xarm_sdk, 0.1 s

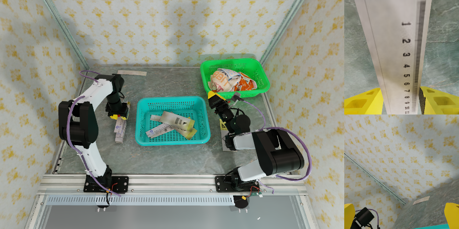R 353 -191 225, 84 47 26, 48 -44 -76, 93. L 316 268 76, -16 1 -99, -6 -100 0, 34. Camera -112 3 855, 50 -1 -87, 0 -100 0
right.set_servo_cartesian([353.0, -190.8, 224.7, -71.2, -36.3, -72.4])
right.set_gripper_position(847)
left.set_servo_cartesian([315.8, 268.4, 76.3, -179.8, 9.0, -3.3])
left.set_gripper_position(314)

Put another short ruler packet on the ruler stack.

right.set_gripper_position(848)
left.set_servo_cartesian([313.8, 268.5, 50.1, -179.9, 11.0, -3.3])
left.set_gripper_position(262)
